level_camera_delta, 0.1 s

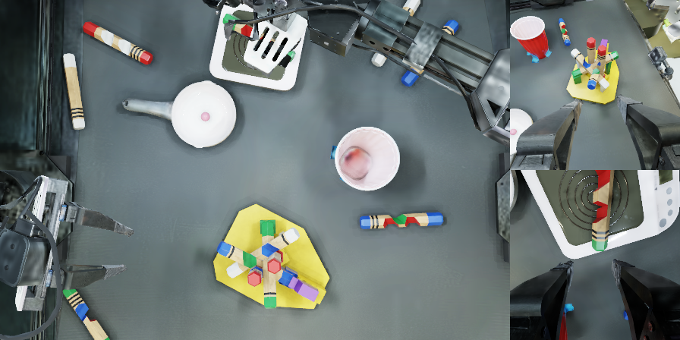R 6 751 249, -3 100 0, 50 1 86, 38. L -204 605 -59, 83 53 -16, -19 0 -98, 35. Camera 863, -5 100 7, 100 6 0

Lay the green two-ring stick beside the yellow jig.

R504513510500503498501 L500500500500500500501
